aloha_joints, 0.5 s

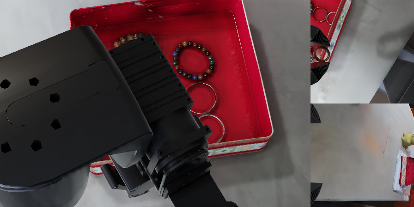R joints 8 -36 -47 -143 8 82 82, 376 -445 174, 77 28 -58, 36 -93 2, 94. L joints 70 152 89 -141 21 51 -81, 251 6 149, -1 1 -100, -50 87 1, 28. Camera 145 3 718, 32 0 -95, 0 -100 0
[1.219, 2.645, 1.559, -2.462, 0.372, 0.890, -1.411, 0.30, 0.141, -0.624, -0.824, -2.497, 0.138, 1.435, 1.424, 1.00]

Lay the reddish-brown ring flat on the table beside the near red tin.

[1.434, 2.710, 1.274, -2.485, 0.115, 0.987, -1.214, 0.17, 0.141, -0.624, -0.824, -2.497, 0.138, 1.435, 1.424, 1.00]
